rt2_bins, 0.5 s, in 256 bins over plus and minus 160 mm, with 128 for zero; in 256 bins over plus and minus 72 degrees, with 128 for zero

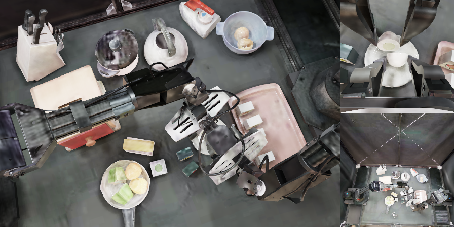R -5 -140 24, 65 14 -75, 36 -92 14, 35. L 21 -113 38, -28 -17 -94, 34 -94 7, 35. Camera -94 -8 709, 25 -6 -97, -30 -95 -2

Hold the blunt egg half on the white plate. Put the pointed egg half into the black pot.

0 128 128 128 128 128 128 160 128 128 128 128 128 128 158
